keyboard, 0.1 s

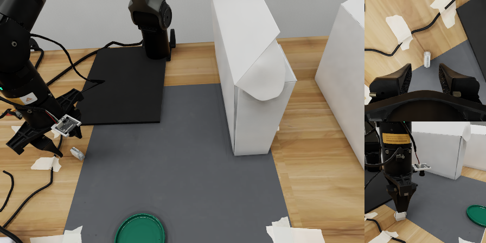R -259 383 280, 0 100 1, 53 -1 85, 43. Camera 446, -6 77 64, 100 8 0

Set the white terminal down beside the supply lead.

> f2 x1
